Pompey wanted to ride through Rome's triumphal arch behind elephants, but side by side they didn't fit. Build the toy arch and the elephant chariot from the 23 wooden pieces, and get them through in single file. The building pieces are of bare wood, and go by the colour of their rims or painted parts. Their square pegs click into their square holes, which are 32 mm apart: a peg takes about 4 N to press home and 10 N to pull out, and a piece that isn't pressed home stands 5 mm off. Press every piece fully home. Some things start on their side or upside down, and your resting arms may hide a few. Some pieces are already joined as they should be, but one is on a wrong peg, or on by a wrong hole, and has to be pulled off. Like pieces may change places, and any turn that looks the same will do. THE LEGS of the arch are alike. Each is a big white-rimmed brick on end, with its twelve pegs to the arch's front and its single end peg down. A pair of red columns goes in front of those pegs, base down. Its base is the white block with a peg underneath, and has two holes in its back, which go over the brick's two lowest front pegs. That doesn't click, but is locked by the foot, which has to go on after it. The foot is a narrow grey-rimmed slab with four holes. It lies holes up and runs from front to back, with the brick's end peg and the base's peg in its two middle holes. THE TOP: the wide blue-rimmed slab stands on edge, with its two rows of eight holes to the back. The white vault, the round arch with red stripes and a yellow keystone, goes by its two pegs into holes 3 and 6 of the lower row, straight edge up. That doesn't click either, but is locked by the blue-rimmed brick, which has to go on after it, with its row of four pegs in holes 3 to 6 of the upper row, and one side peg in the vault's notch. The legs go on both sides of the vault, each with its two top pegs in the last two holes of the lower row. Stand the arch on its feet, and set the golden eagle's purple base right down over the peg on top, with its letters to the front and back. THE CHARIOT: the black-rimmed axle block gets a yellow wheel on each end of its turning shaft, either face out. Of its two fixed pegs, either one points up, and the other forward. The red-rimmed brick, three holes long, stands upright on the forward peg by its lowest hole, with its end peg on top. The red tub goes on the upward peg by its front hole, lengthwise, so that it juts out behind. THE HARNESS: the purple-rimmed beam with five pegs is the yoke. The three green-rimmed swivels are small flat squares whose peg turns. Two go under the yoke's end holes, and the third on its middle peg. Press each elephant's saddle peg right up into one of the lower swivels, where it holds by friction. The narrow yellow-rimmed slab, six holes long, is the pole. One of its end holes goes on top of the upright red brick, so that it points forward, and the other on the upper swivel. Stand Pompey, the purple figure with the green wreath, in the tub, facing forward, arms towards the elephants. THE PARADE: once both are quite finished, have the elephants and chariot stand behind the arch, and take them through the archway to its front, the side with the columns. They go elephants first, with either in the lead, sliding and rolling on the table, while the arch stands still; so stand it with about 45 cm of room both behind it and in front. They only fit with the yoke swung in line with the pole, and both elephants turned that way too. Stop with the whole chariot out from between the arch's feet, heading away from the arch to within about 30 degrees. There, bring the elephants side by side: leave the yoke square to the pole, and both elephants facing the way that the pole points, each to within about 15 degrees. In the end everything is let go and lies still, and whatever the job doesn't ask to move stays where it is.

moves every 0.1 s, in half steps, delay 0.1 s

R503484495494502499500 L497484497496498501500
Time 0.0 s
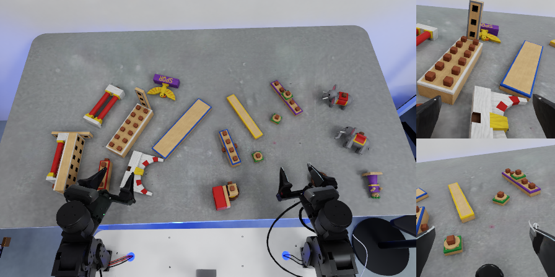C567 R561687308478523595597519518088 L434690307529529591595483475089

R508470490489504496500 L491466494491496504500
R517438477477506491500 L483424484480492508500
R523420468466508489500 L477376481479490512500
R527410459460510487500 L473368472474488515500
R527418451456510486500 L473380464470488516500
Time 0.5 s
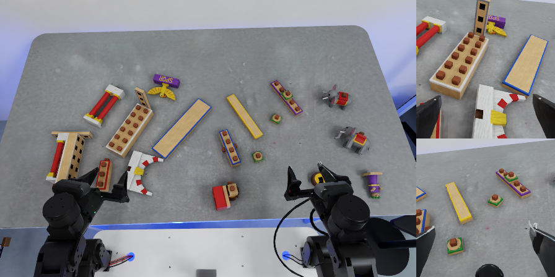C567 R564672304483537591598517512088 L431679304523545587597484483089

R528424445454510484500 L473386455468490516500
R527428442454508484500 L474388451466490515500
R527430438454508484500 L475394444466492515500
R526432434452506484500 L474398439466492517500
R525436430452506486500 L475406433464496517500
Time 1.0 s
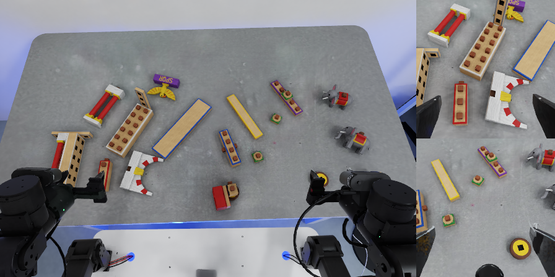C567 R569649292494564576600508502088 L425654294509569572600492495089

R524440425452506486500 L474410431464496517500
R515470448467504491500 L486444450477498511500
R510500473483502494500 L495474474492500507500
R504508493492502498500 L498488489
L498482500
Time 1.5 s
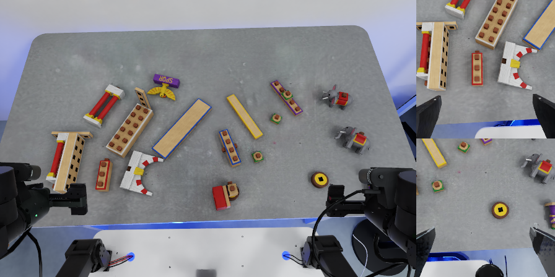C567 R573639282501580560600500499088 L421642284501583556600501497089

L500482500506500499500
L502482500506500499500
L502486500
L500492500
hold
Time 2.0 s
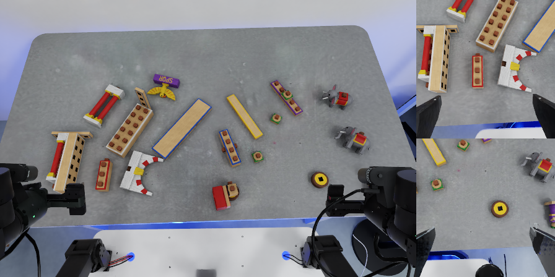C567 R573639282501581559600500498088 L421640284501581558600501498089

hold
hold
R500492518 L499494512
R498486536 L498488526
R497482561 L501484545498500500500
R495478573500498500500 L502482558
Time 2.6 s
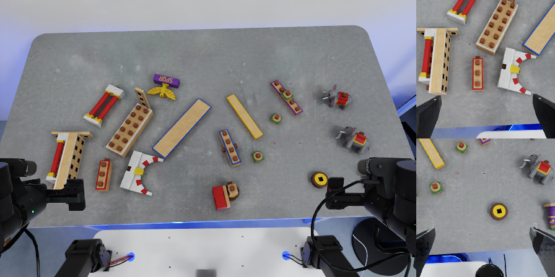C567 R573638286502582558600500497088 L421639287501582558600500498089

R495476579 L501480562
R497484554 L499484543
R497488554500498498500 L501486545500500502500
R495488562 L503488554
R493490580 L504490566
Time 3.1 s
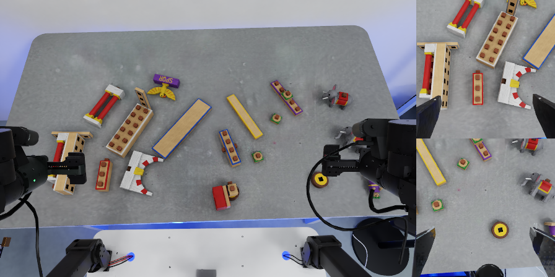C567 R572634301502582557600499498088 L421635299501582557600500498089

R496492558 L504492550
R494494558500500500500 L504492548
R493496564 L507492555
R491502580 L508496567500500502500
R494500558 L506498550
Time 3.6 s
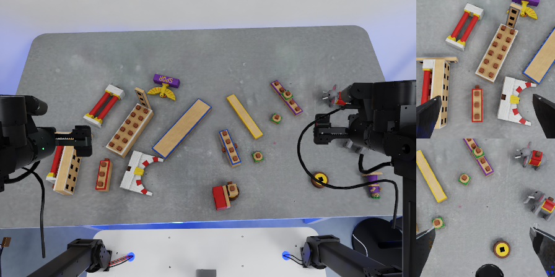C567 R571634316502583555600499499088 L423634312501583555600501498089

R492502558 L508498549
R489504563500500500500 L511500555
R488510573 L511504564498498500500
R492510558 L508504551
R496500530 L507504542
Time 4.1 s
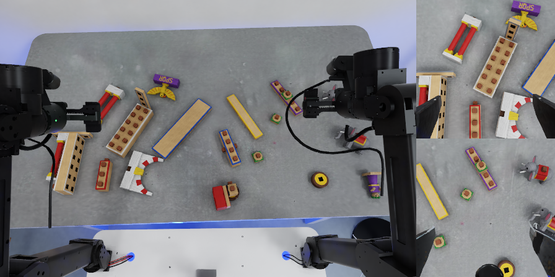C567 R569636331502584554600499499088 L425634324500584554600501498089

R498496510 L509504537
R500496502 L509506537
L506506530
L505504526
L503502523
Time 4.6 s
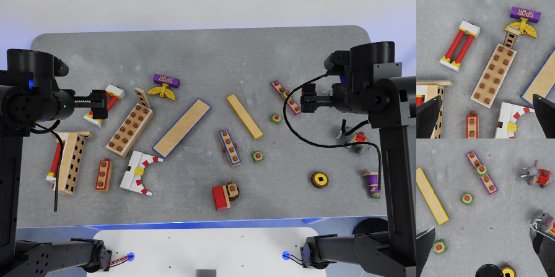C567 R568636333502584554600499498088 L426636331500584554600501498089

L504502521
L504504519
L506504520
L504504517500500502500
L501502513
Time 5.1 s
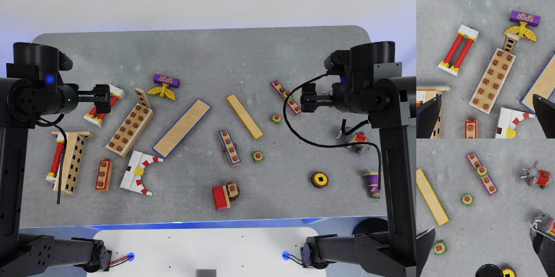C567 R568636334502584555600499498088 L427636335500584554600501498089

L501502506
L499502504
L499502504
L499502504
L500502502
L500502502
